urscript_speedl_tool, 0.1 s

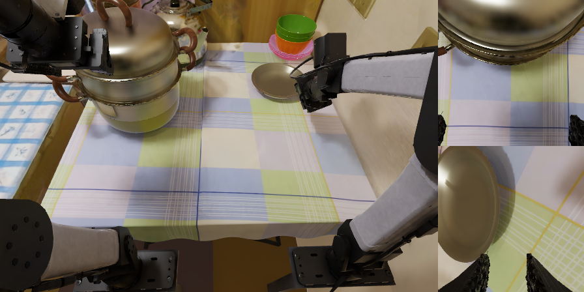R 258 460 521, 6 77 64, 36 58 -73, 30. L -241 245 346, 0 88 48, 100 -1 2, 94. Camera 558, 0 81 59, 100 -1 0

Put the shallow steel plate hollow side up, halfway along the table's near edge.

speedl(in_tool([-0.012, -0.007, 0.100, 0.04, 0.05, 0.12]), a=5) # right
rq_move(174) # right
speedl(in_tool([0.000, 0.000, 0.000, 0.00, 0.00, 0.00]), a=5) # left
rq_move(0) # left
